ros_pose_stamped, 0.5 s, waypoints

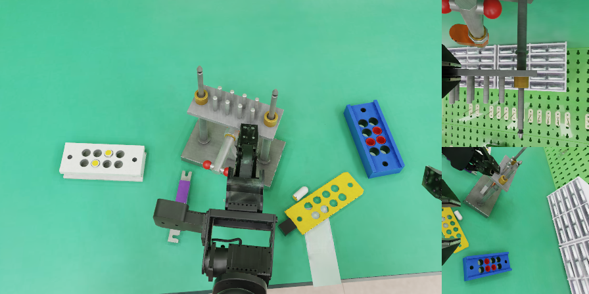R 403 -253 248, 68 40 -61, 20 -91 -37, 36. L 535 -11 150, 99 -14 0, 0 0 100, 8. Camera 150 52 831, 47 -2 -88, -5 -100 0
right_pose: {position: {x: 0.4026, y: -0.2526, z: 0.2483}, orientation: {x: -0.897, y: -0.021, z: -0.386, w: 0.213}}
right_gripper: {position: 0.0359}
left_pose: {position: {x: 0.5354, y: -0.0114, z: 0.1498}, orientation: {x: 0.535, y: 0.464, z: 0.462, w: 0.534}}
left_gripper: {position: 0.0082}

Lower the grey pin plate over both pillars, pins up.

right_pose: {position: {x: 0.4026, y: -0.2524, z: 0.2483}, orientation: {x: -0.897, y: -0.021, z: -0.386, w: 0.213}}
right_gripper: {position: 0.0369}
left_pose: {position: {x: 0.5347, y: -0.0124, z: 0.1332}, orientation: {x: 0.536, y: 0.465, z: 0.461, w: 0.533}}
left_gripper: {position: 0.0000}
